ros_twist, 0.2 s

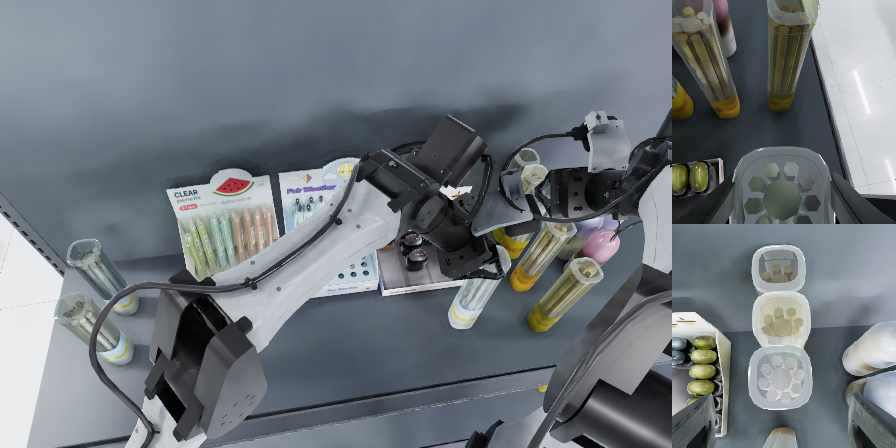R 345 -443 199, 68 1 -73, -3 -100 -5, 67. L 255 -301 184, -16 -71 -69, -99 14 9, 42. Camera -25 -35 708, 58 -10 -81, -17 -99 0

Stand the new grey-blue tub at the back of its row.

right_twist: {linear: {x: -0.219, y: 0.010, z: 0.007}, angular: {x: 0.01, y: 0.17, z: 0.13}}
right_gripper: {position: 0.067}
left_twist: {linear: {x: 0.120, y: 0.247, z: 0.083}, angular: {x: 0.27, y: 0.41, z: 0.58}}
left_gripper: {position: 0.000}
